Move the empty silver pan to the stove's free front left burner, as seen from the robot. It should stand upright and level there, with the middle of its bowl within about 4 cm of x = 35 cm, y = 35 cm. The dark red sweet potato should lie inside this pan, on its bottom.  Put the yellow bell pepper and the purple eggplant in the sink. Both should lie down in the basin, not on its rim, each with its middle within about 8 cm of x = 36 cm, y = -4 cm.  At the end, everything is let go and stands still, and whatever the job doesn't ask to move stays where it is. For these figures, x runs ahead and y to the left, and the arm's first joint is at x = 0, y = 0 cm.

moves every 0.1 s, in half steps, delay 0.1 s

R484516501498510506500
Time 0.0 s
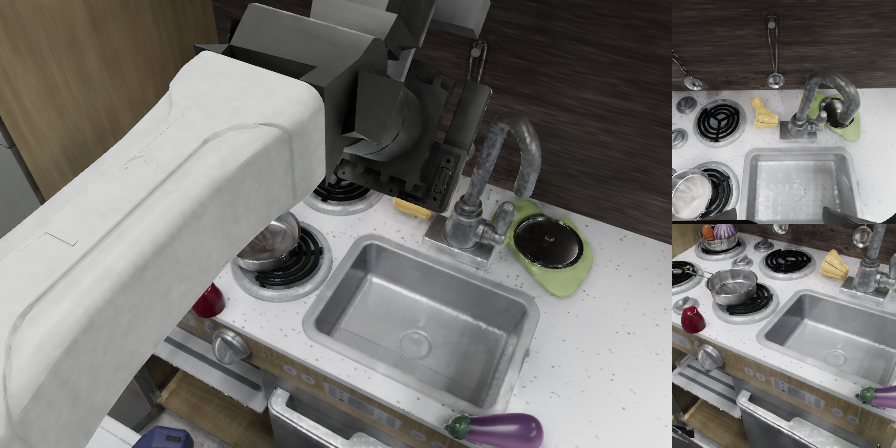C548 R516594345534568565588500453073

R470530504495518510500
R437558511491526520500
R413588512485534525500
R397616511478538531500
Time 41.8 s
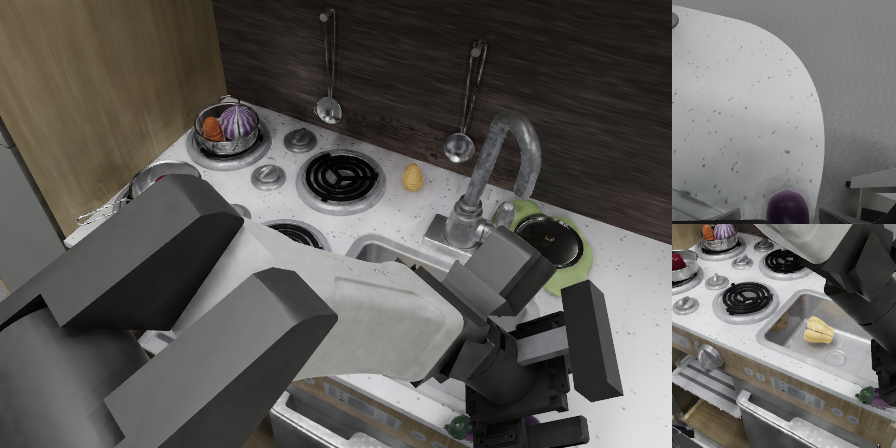C548 R550646310570571492488501401061

R494510496498498504460
R500500498500500500466
R500500498500500500469
R500500498500502500469
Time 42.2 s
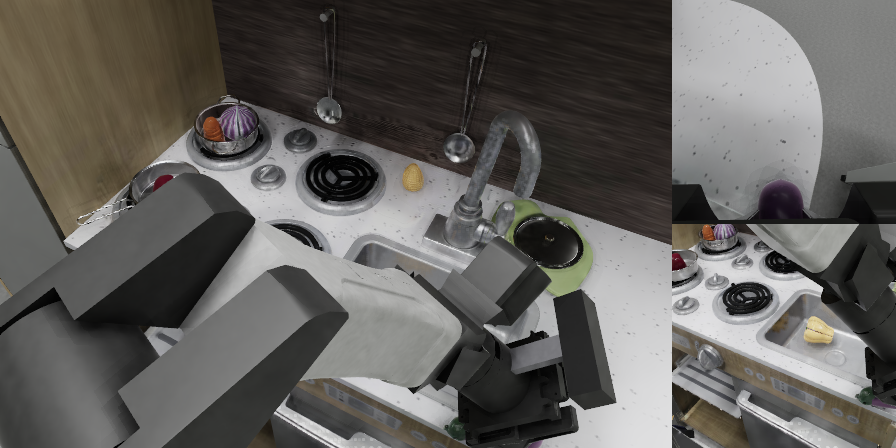C548 R548648309568573492489499401031

R500500498500502500470
R494482494498502504490
R489462489496502506490
R494442494498500504490
R502422502502500498490
R511428511504500494490
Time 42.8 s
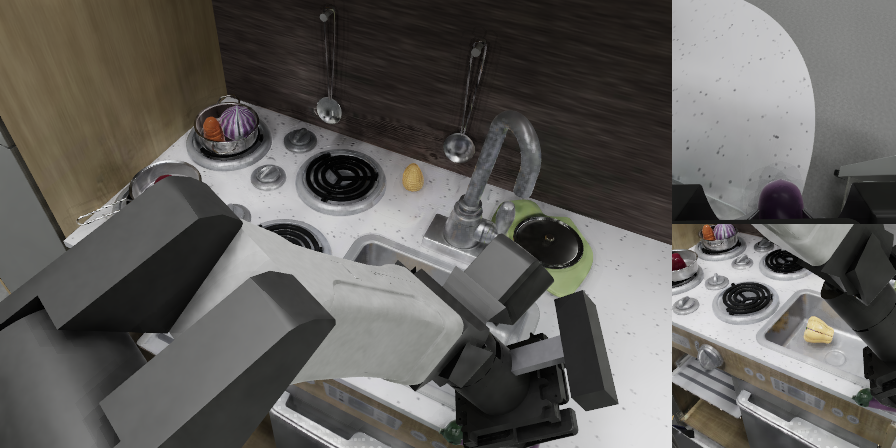C548 R547646307566575490489497401031

R509446510504500494490
R504466504
R500474502
R502472504
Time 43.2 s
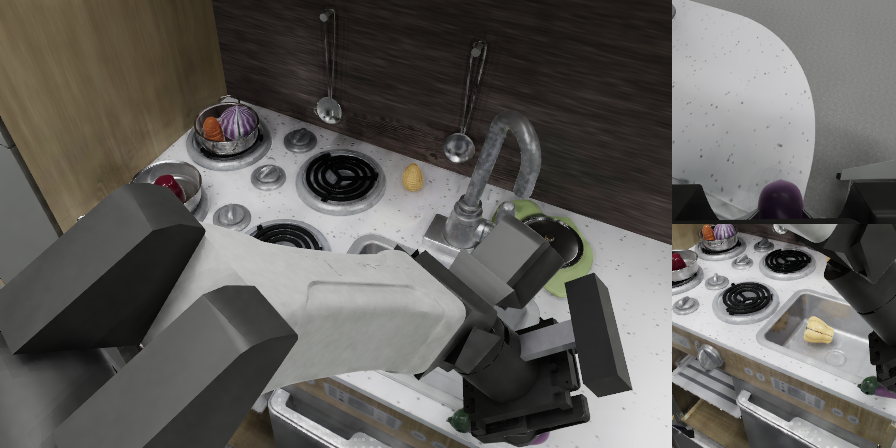C548 R548642308567574491489498401031

R504472506
R506472506
R506478506
R504488504
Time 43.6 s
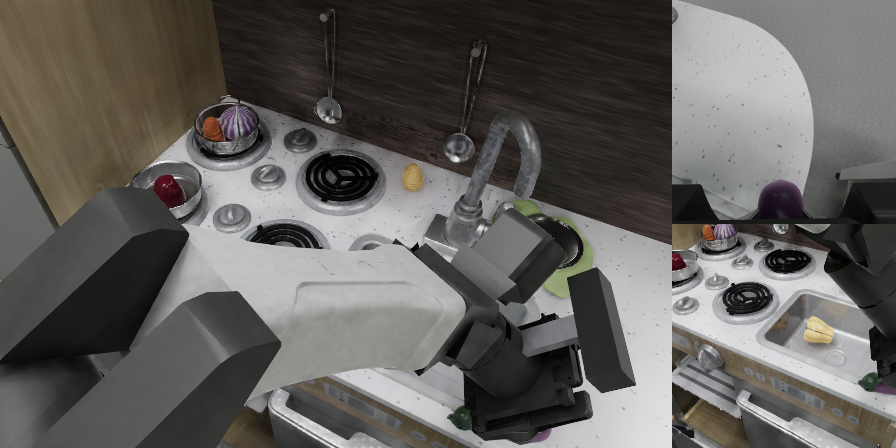C548 R548639308567574491489499401031

hold
hold
hold
hold
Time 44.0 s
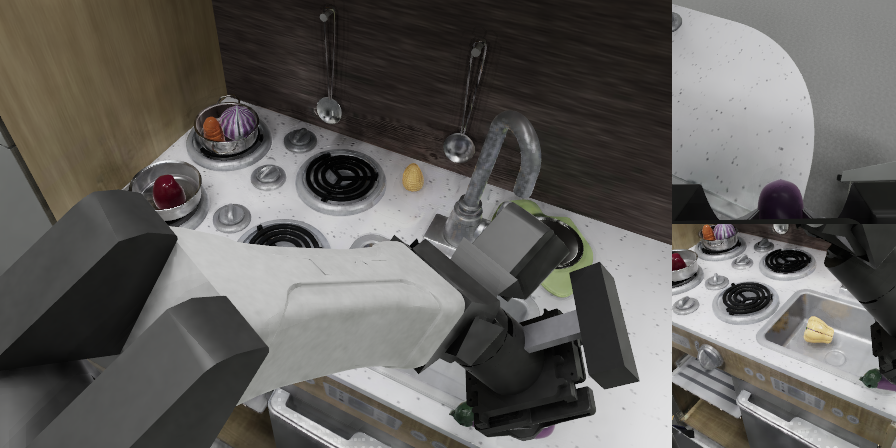C548 R548638308567573492489499401031

hold
R499500520500484500490
R496500538500466500490
R491498564500440498490
R486496587504422496490
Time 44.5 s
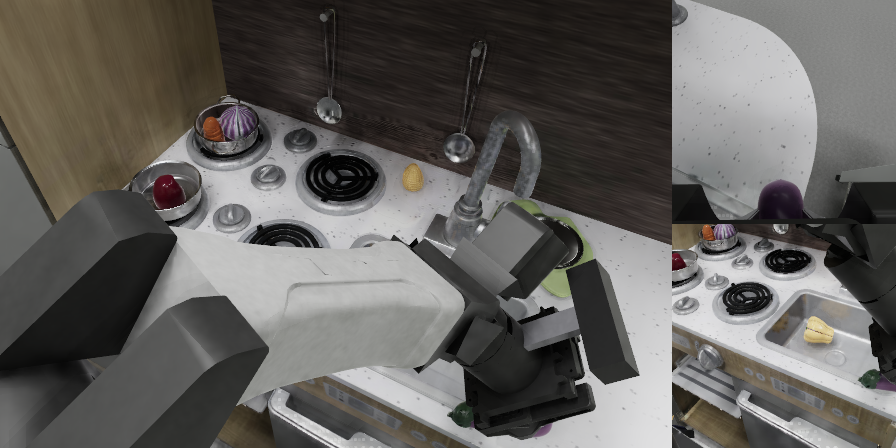C548 R548639310567574495496497400031

R481496601506410494490
R475500601506406496490
R469506597504404496490
R467510594502402496490
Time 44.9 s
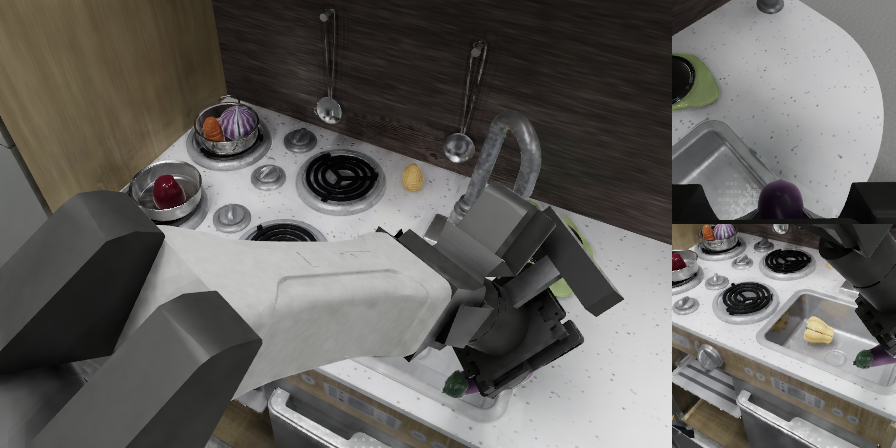C548 R545637322563574523535499406031

R467514596504404496490
R471518599504404494490
R479534599506412492490
R489540602509418488490
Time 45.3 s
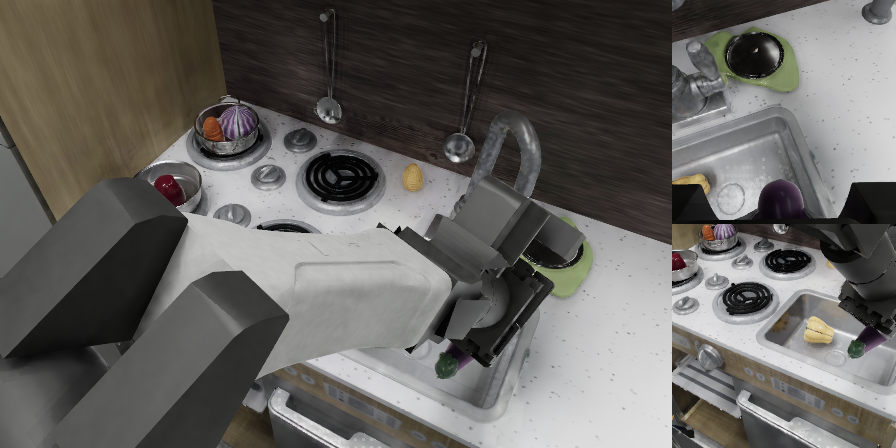C548 R540639334546575547571500430031

R500562582511442489490
R507580562511462489490
R508586540510478491490
R503592522508488492490
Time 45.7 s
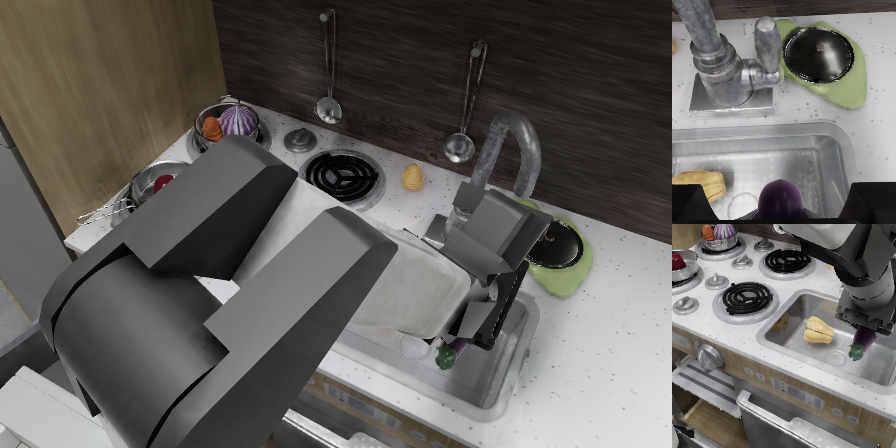C548 R540649343533574559587500450031

R490590505504492498490
R484584497500494500490
R488556499502494498490
R492532504504494498490
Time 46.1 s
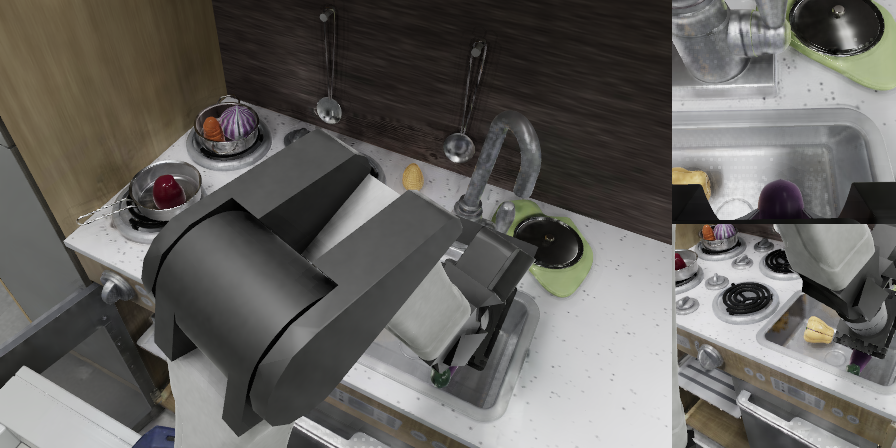C548 R540662343531575559588501452031

R492518504504494496490
R492516504504494498490
R488520499
R486522497
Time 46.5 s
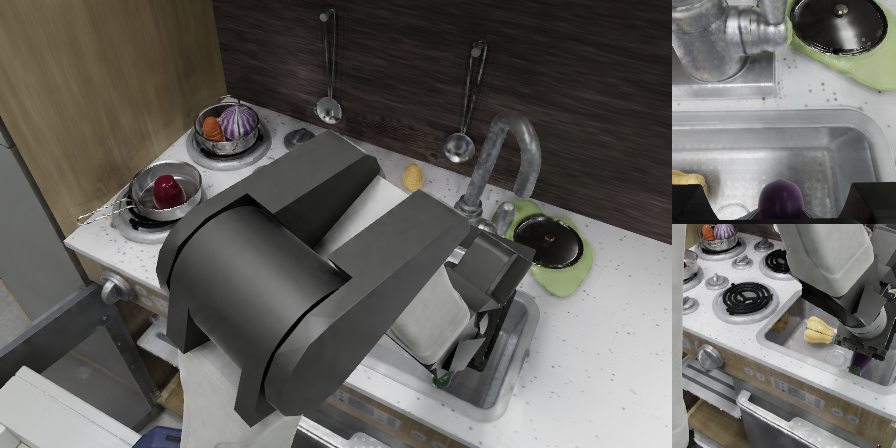C548 R540662344532573560588500453031

R488520495500496500520
R490514497498498500520
R496504502500498500519
hold
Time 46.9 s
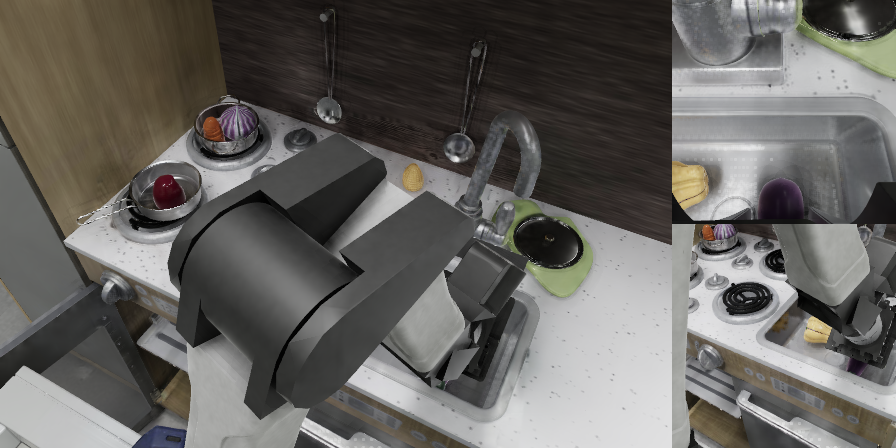C548 R539665344531573561589501454050

hold
hold
R500502496
R500502496
hold
R500502496
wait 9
R490484492496500504500
R483468483492500508500
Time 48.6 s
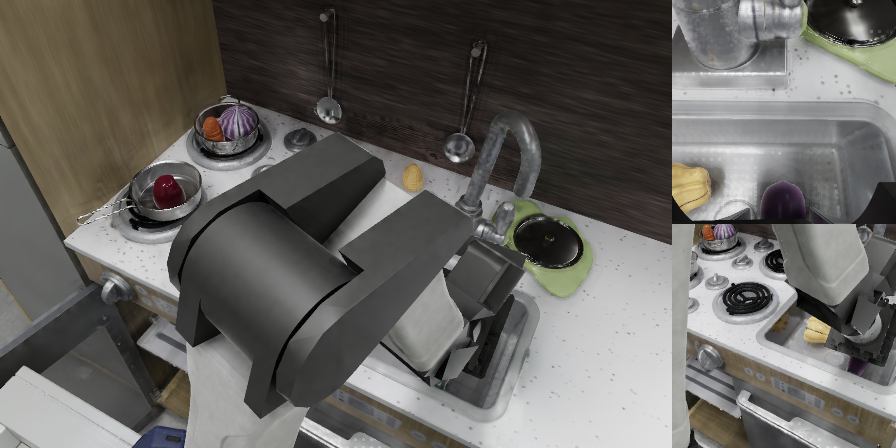C548 R538665344530573561589501455050

R479424477492502508500
R485376479
R479344475
R470342468504502496500
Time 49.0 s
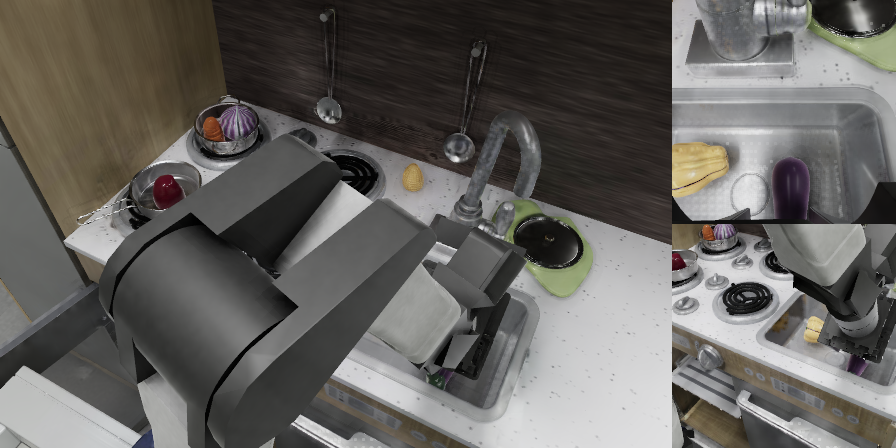C548 R534656340527577558589502455050

R450376455502502498500
R441410449498502500500
R450442455498502502500
R456464464498502502500
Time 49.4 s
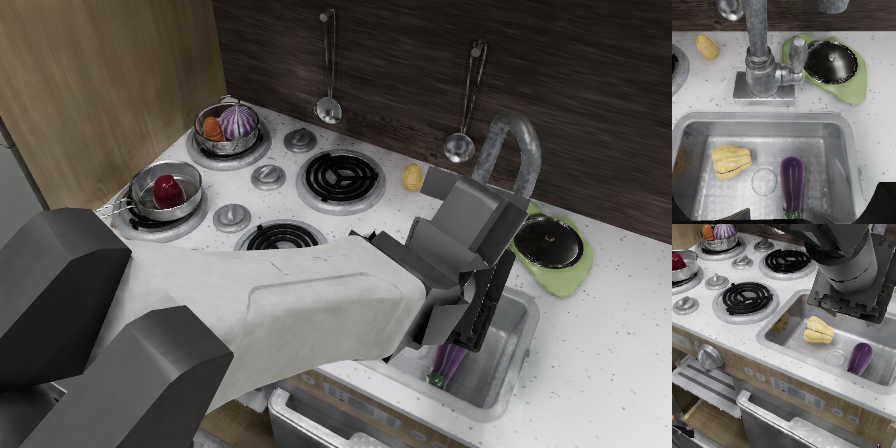C548 R530635336531572562590500456050

R469488472496504504500
R477500479496504504500
R487502483496504504500
R491500488498504502500
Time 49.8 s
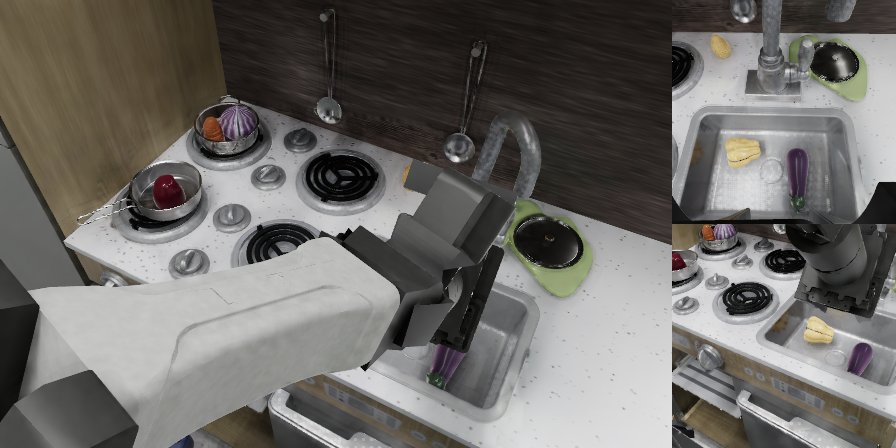C548 R527632334530572562590500456050

R493498490
R494496492
R494496492
R496496494
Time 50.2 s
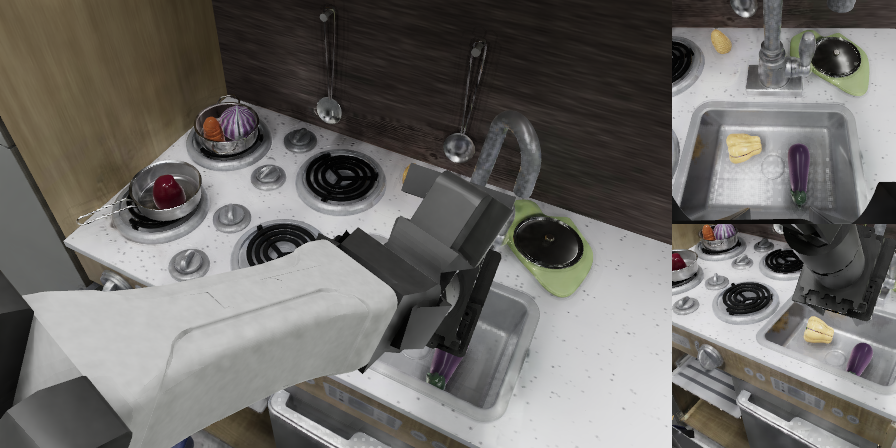C548 R526632333529573562590501456050

hold
hold
hold
hold
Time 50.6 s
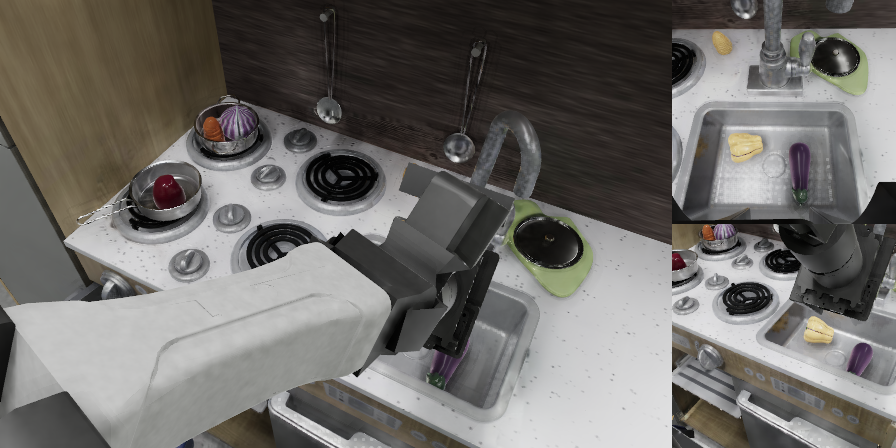C548 R525631333530573562590501456050

hold
hold
hold
hold
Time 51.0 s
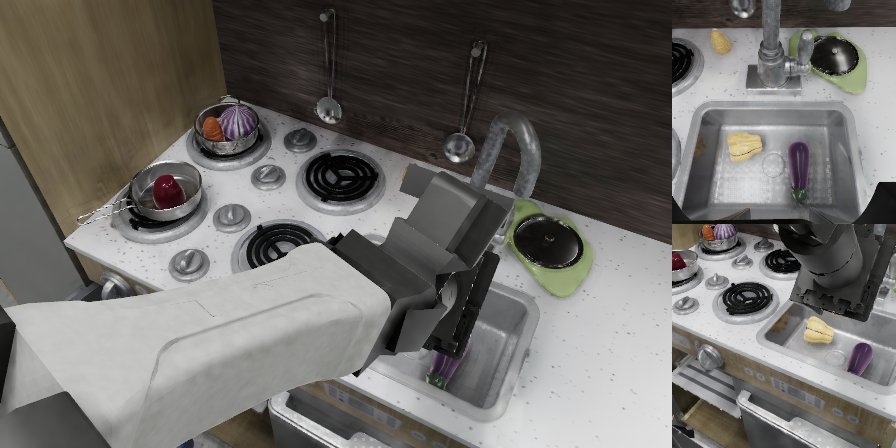C548 R525632332530573561589501455050

hold
hold
hold
hold
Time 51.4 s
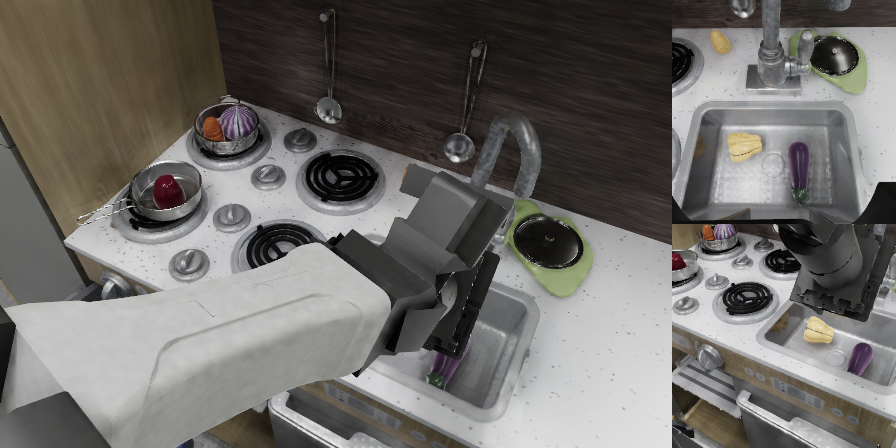C548 R525632332530573561589501455050

hold
hold
hold
hold
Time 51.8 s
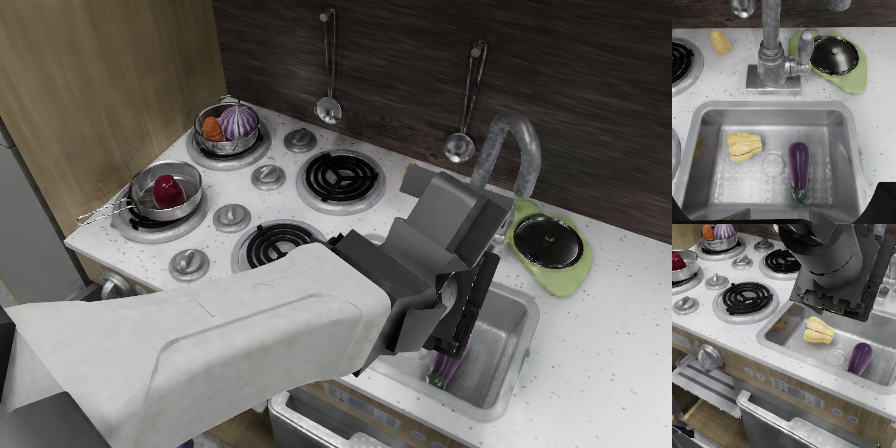C548 R525632332530573561589501455050

done
